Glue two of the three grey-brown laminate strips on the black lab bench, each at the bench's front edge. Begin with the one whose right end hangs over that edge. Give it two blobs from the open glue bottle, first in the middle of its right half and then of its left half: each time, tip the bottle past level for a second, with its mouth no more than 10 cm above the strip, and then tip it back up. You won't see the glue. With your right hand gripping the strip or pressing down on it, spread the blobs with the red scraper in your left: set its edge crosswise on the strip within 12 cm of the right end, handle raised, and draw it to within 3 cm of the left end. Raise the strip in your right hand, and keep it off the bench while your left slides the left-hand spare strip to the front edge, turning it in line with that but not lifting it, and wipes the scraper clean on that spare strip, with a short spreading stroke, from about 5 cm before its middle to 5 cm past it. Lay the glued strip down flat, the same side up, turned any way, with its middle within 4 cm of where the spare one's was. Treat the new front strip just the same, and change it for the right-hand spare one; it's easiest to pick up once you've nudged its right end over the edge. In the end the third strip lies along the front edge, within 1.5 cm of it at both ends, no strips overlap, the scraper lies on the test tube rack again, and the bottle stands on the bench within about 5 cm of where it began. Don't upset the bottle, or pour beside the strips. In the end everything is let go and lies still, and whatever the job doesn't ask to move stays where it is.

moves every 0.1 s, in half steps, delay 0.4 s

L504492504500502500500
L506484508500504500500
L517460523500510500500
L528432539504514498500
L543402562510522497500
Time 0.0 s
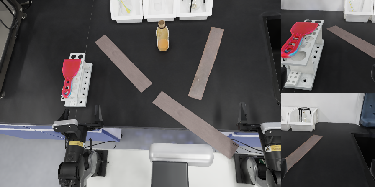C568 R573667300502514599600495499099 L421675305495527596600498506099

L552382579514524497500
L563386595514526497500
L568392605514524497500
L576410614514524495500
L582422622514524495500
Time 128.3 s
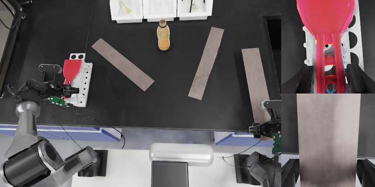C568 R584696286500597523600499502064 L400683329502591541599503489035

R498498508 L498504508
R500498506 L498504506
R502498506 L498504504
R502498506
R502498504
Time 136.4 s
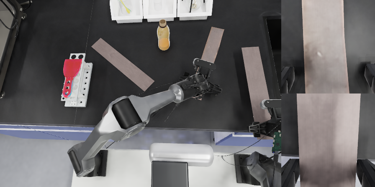C568 R583696287499597524600500502064 L534707335520591537591497459082

L498506502
L498506500
L496506500498498502480
L496506498498498502480
L498506498498500502490
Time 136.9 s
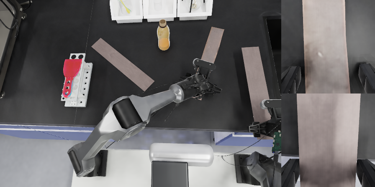C568 R583696287499597524600500502064 L534708336519591537591497459067

L498504496498500502491
L498504496498500500491
L498504496
L498504498
L496504498
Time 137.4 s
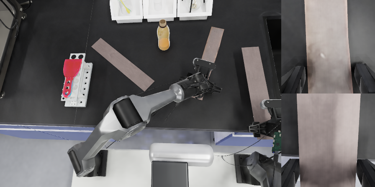C568 R583696287499597524600500502064 L534708336519591537591497460056

L498504498
L498504498
L496504498
L498504498
L498502498
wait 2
L498474498498502502508
L498446496498506504500
L491452488498512504500
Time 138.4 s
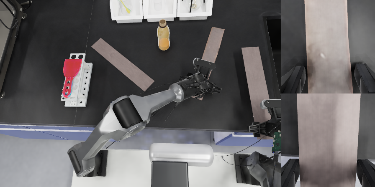C568 R583696287499597524600500502064 L534708336519591537591497459056

L489458487502518500500
L485466479506528494500
L478472471506536492500
L472476461508548492500
L470478456508554492500
L468480454508558492500
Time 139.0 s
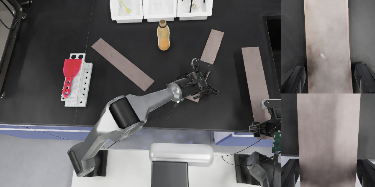C568 R583696287499597524600500502064 L530707333516594532589500454056

L468484454508558492500
L466488454508558492500
L466490454508556492500
L461494452506556492500
L461498450506556494500
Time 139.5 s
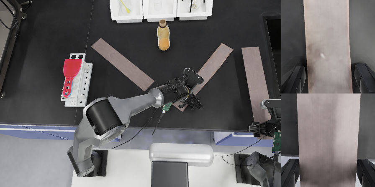C568 R583696287499597524600500502064 L517708321526594522567499426056

L459500450506556496500
L457502450506556496500
L455506448504556498500
L455506448502554500500
L462508454500548502500
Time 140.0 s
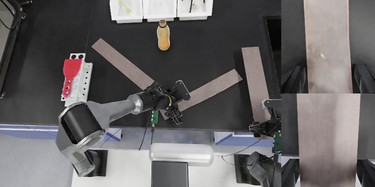C568 R583696287499597524600500502064 L507708311534593512537498407056

L466508456498540502500
L476510465496530502500
L485508473496520502500
L495508482496512502500
L499508486494506502500
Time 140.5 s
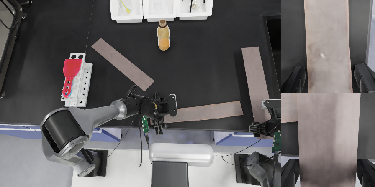C568 R583696287499597524600500502064 L496707300537593501499501400056

L503508490494502502500
L503508490494502502500
L503508490494502502500
L504508492494502500500
L504508492494502500500
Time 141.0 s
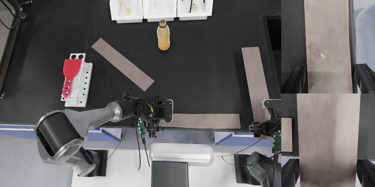C568 R583696287499597524600500502064 L494707298537593499492502400056

L504506494
L502506496
L502506500
L502504500
L502504500
L502504500
L500504500
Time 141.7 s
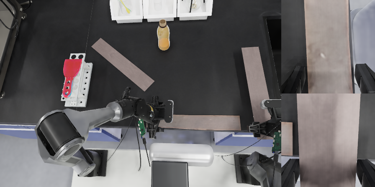C568 R583696287499597524600500502064 L494708297537593497491501400056

L500500500
L500496500
L500496500500500502527
L500496500500500502527
L502494502502500500515
L502494504
L502494504
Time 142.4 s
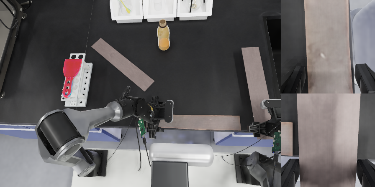C568 R583696287499597524600500502064 L494708297537593496491500400062

L502494504
L502494504
L502494504
L502496502
L504486502
L502478502
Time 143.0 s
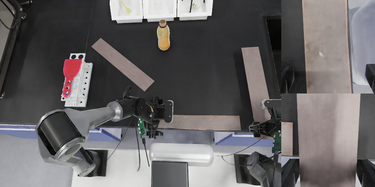C568 R583696287499597524600500502064 L493708297536593496490499400083

L495458516500492498500
L488442531500486496500
L463430562502470492496
L443426589503458490500
L419430606505446488494
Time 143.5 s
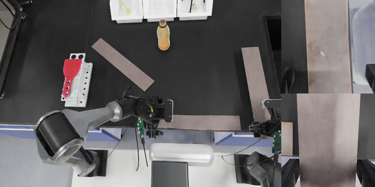C568 R583696287499597524600500502064 L493705297536593496491499400083

L404434613505440488500
L387438608505436488495
L377440603507434488500
L366446589507432488495
L360448579509432489500
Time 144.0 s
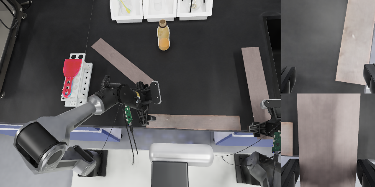C568 R583696287499597524600500502064 L480692313541591509521500402076

L351452564509430489495
L344454552509430489500
L340460534510428491495
L337466522510428491500
L336472505510426491495
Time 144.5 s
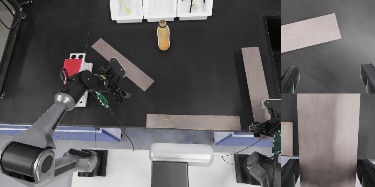C568 R583696287499597524600500502064 L456682330538588530560502420069

L333478491510424493500
L353490480510430493500
L369502477510438493500
L405520485508456496500
L434532495508468498500
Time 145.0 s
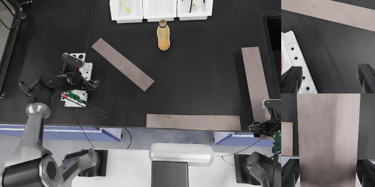C568 R583696287499597524600500502064 L422674334520584550591502459062

L462530504506482500500
L476526509504490500500
L485518511504492500500
L487512511504494500500
L489508511504494500500
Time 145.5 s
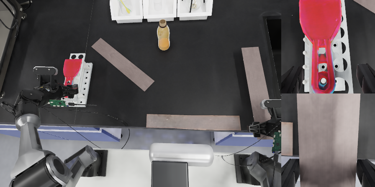C568 R583696287499597524600500502064 L402677328504582557600501492061

L489506511502494500500
L488506509502494498500
L488506509502494498500
L490504509
L492502506
